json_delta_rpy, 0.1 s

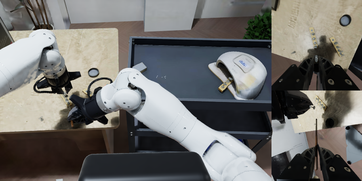R 371 214 152, -1 77 -64, -19 -63 -75, 4. L 503 265 111, 10 3 -99, 36 -93 0, 8. Camera 4 12 832, 58 -2 -82, -2 -100 1

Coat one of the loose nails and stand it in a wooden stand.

{"right": {"position": {"x": 4.0, "y": 1.6, "z": 0.2}, "rotation": {"roll": 0.4, "pitch": -1.2, "yaw": 0.0}, "grip": 0.00}, "left": {"grip": 0.02}}
